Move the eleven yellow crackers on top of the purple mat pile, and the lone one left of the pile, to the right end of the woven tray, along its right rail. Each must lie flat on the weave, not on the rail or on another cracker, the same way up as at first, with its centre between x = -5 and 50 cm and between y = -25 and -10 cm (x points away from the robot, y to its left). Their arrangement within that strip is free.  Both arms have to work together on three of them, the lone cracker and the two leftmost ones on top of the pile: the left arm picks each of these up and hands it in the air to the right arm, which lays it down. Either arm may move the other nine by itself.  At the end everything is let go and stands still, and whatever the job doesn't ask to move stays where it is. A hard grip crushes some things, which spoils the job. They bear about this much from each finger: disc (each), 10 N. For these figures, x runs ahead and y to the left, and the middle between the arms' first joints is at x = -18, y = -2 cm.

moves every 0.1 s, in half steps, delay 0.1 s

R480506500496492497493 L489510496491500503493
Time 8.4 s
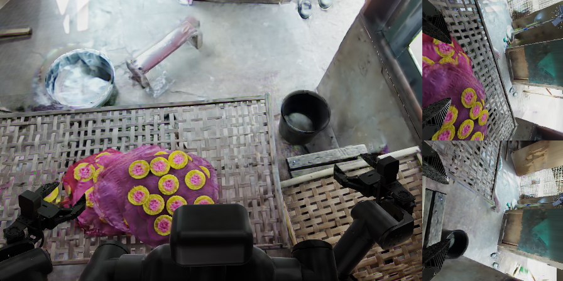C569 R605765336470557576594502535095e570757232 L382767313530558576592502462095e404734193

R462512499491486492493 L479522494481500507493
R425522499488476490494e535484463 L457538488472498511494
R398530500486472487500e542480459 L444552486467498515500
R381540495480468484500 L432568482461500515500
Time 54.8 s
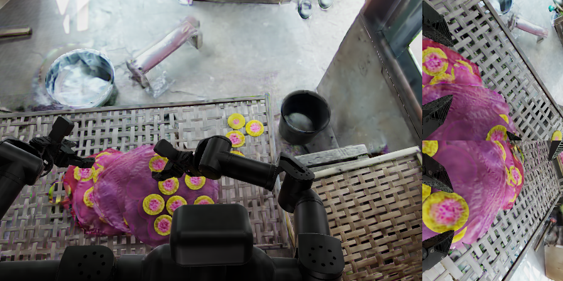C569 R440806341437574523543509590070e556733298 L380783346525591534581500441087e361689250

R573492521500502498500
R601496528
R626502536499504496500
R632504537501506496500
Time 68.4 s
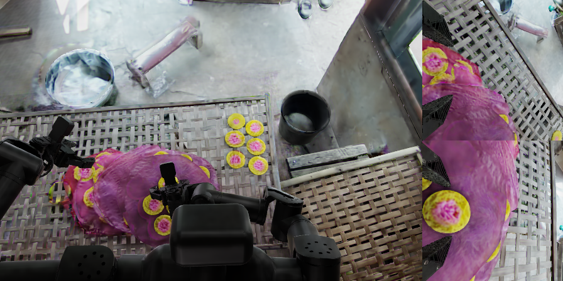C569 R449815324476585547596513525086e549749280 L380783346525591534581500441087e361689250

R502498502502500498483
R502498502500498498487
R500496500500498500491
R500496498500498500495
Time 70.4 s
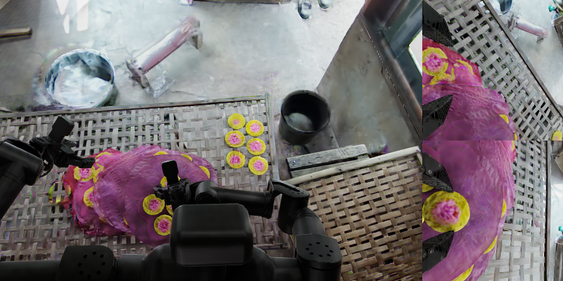C569 R457806324476585546595512528072e559745284 L380783346525591534581500441087e361689250

R643500521501498494500
R647504520501498494500
R651512518501498492500
R651518518501498492500
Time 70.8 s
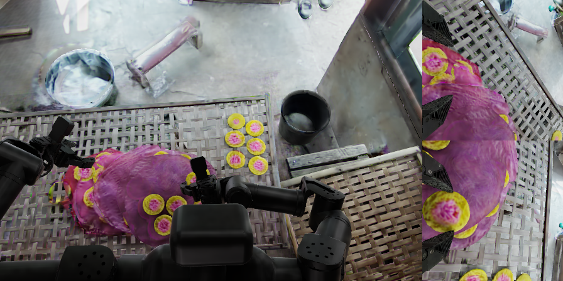C569 R484806327478586545595508531072e581739282 L380783346525591534581500441087e361689250

R645528517499498494500e604442472
R641534519499500494500e593440468
R617542514501500492500
R592548510501500494500
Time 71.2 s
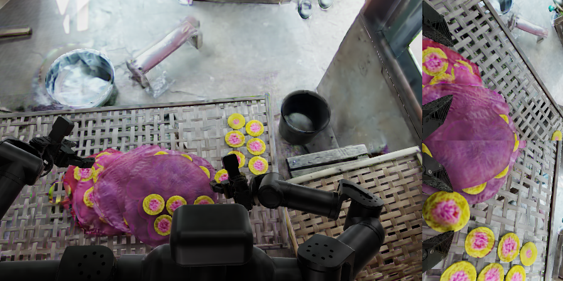C569 R510813330480587545594505532072e598730276 L380783346525591534581500441087e361689250

R553548501
R533544500
R509528495498500500511
R503516496498500500511
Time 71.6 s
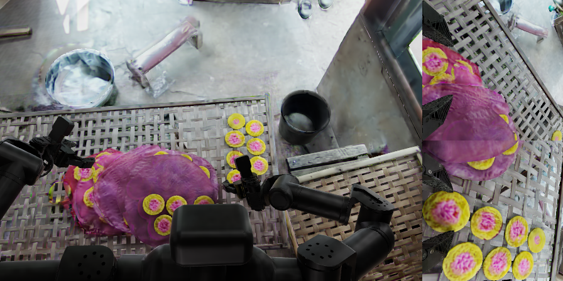C569 R517820331481587545595504532073e602728273 L380783346525591534581500441087e361689250

R498506498500500500509
R498504498
R499504496
R498502498
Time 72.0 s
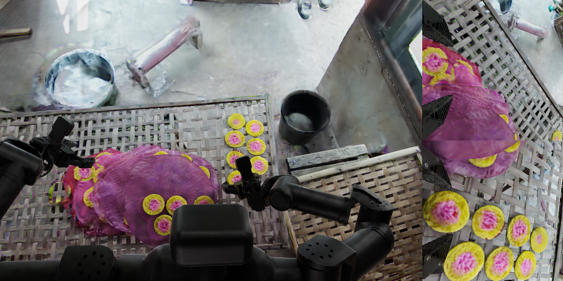C569 R517821330481587545595504532082e602728274 L380783346525591534581500441087e361689250

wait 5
R489482496500500500506
R479464494500498500506
R432446484502488502505
R400438478504480503500
R368442465505470505500
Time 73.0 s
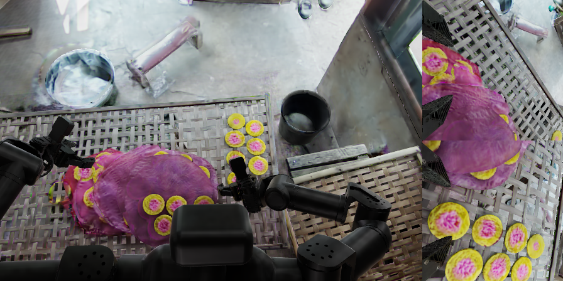C569 R507813326479587544592504538088e598730277 L380783346525591534581500441087e361689250

R363452462505464505500
R359464457503458505500
R359468461506456503500
R361472461506454503500
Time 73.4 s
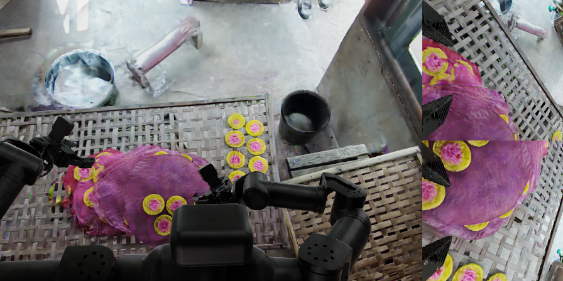C569 R481806318466586538578504562088e583733287 L380783346525591534581500441087e361689250

R357474459506452503500
R360482463508454503500
R359486461508454503500
R377494462506458503500
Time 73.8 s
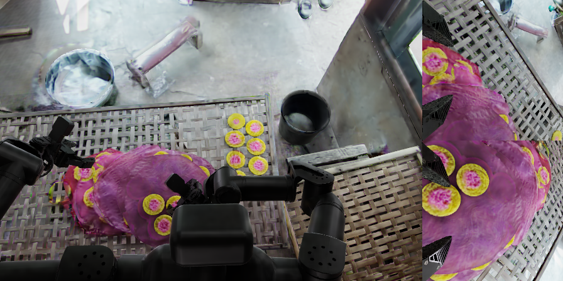C569 R453804309453584527554503584088e564733296 L380783346525591534581500441087e361689250

R392498469506462503500
R428508481504470501500
R453514488504474501500
R482510499502486498500
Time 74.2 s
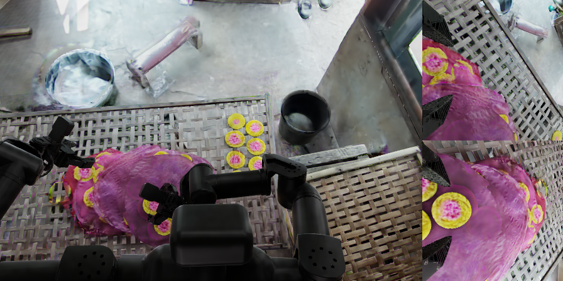C569 R436805304446582518533501594088e550731300 L380783346525591534581500441087e361689250

R498502502
R499498504
hold
hold
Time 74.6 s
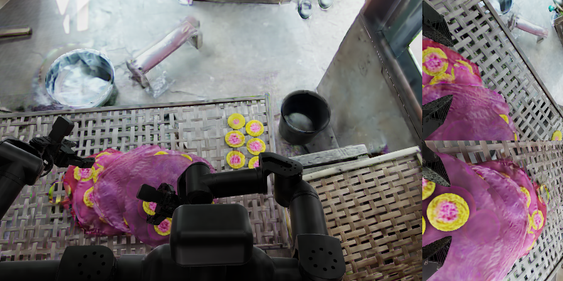C569 R436806304447583517531501595088e548730301 L380783346525591534581500441087e361689250

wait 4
R500510500
R498522500
R498532498
R499536494496500499500
R499530494
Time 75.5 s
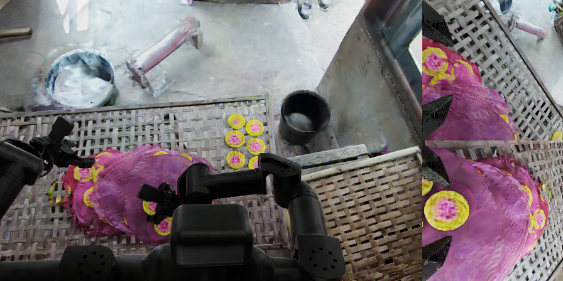C569 R435810304446583516531501595088e548731301 L380783346525591534581500441087e361689250

R501522496
R499510496500500500489
R501504496500500500489e500512490
R500500498500500500483e502512490
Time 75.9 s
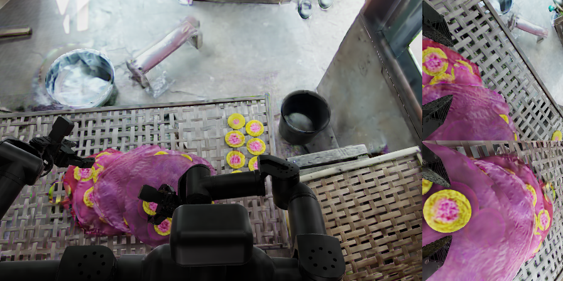C569 R436813304447583517531501595081e547732300 L380783346525591534581500441087e361689250

R499498496498502500487
R500496498500502500492
R498494498
R499488496
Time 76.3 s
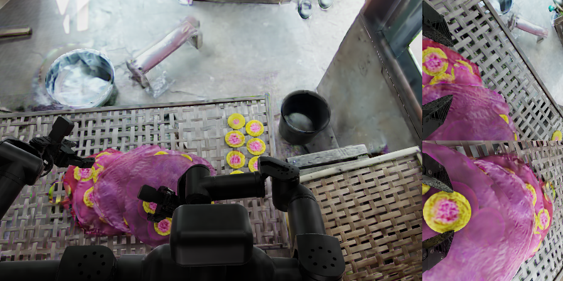C569 R435812304447583517532501595071e547733299 L380783346525591534581500441087e361689250

R500482498
R500472500
R501466504
R499476504
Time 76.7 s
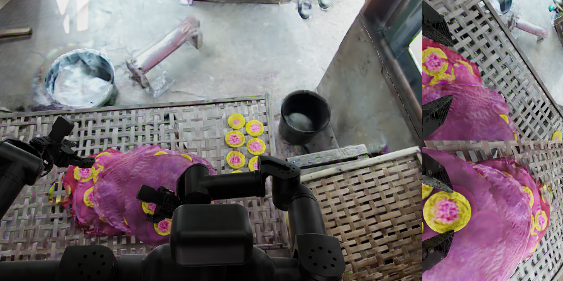C569 R435807303447583516532502595071e547732299 L380783346525591534581500441087e361689250

R501490504
hold
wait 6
R518494503
R537488507498502500500
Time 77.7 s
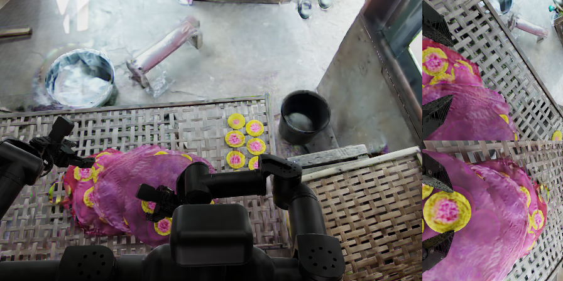C569 R436805303447583516531502595071e551731300 L380783346525591534581500441087e361689250

R578492518498506500500
R607494525500508500500
R631502529498510498500
R635504530498510498500
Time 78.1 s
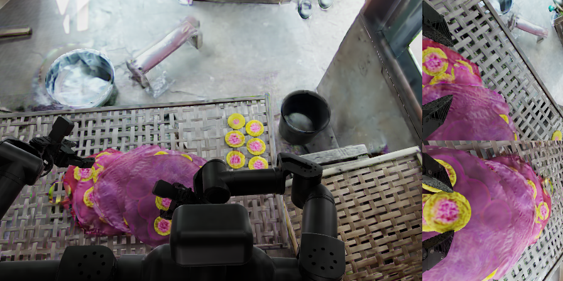C569 R455804307448583517535503593071e567729299 L380783346525591534581500441087e361689250

R637506530498510498500
R637508528498510498500
R639512528498510498500
R641516527498510498500
